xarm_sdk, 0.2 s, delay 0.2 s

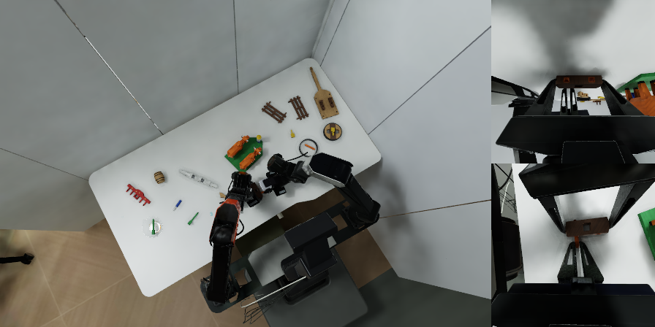R 265 -23 19, -1 63 -78, 100 -4 -4, 6. L 283 13 14, 3 -51 -86, 100 4 1, 75. Camera 119 148 1462, 20 -10 -98, -46 -89 0
right.set_servo_cartesian([265.2, -23.5, 18.9, -177.0, -39.0, 86.0])
right.set_gripper_position(50)
left.set_servo_cartesian([282.6, 13.2, 14.5, 179.6, 30.5, 92.3])
left.set_gripper_position(667)

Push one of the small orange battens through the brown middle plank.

right.set_servo_cartesian([264.3, -15.3, 17.9, -177.0, -39.3, 86.6])
right.set_gripper_position(0)
left.set_servo_cartesian([282.7, 13.3, 14.5, 179.6, 30.5, 92.3])
left.set_gripper_position(303)
